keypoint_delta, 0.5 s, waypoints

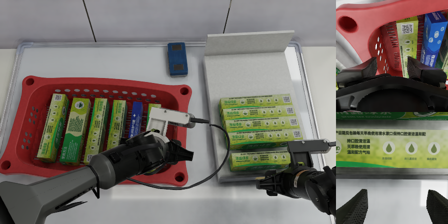R 272 782 195, -2 95 30, 100 0 5, 65. L -18 763 270, 11 92 37, -97 3 22, 50. Camera 868, 0 90 43, 100 0 0

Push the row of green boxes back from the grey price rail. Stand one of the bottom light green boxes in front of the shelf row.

R480505503496498506504498506 L482508504487498495481502513
